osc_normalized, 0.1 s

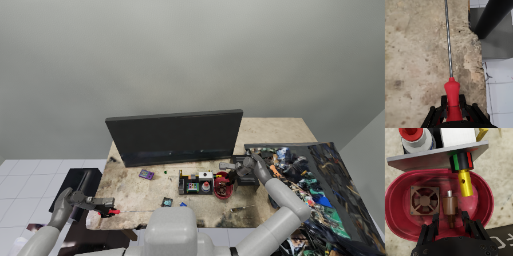R 461 -292 73, 5 42 -91, 99 -12 0, 39. L 272 412 67, 1 -50 -86, -100 -2 0, 21. Camera -82 -40 1149, 70 -2 -72, -2 -100 1

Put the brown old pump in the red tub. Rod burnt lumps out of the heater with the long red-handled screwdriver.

[0.005, 0.000, 0.018, 0.001, -0.005, -0.001, -0.05, 0.000, 0.000, 0.000, 0.000, 0.000, 0.000, 1.00]
